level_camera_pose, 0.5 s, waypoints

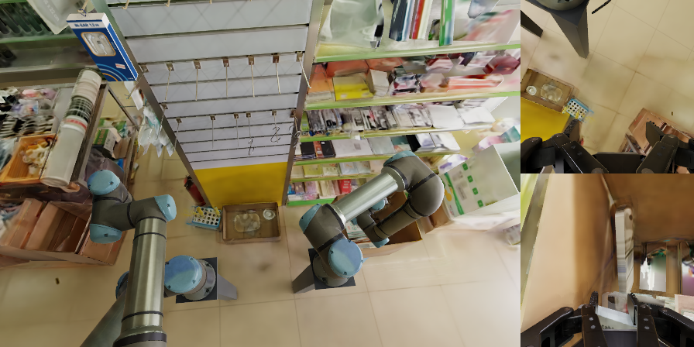R 628 1453 570, 22 91 35, 21 31 -93, 42. L -498 925 303, -15 99 -3, -87 -14 -48, 87. Camera 2245, -2 88 47, 100 2 0
R657863392522591535521531407042 L375731326485599497413486452087

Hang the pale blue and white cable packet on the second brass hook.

R657864390526593525513522403042
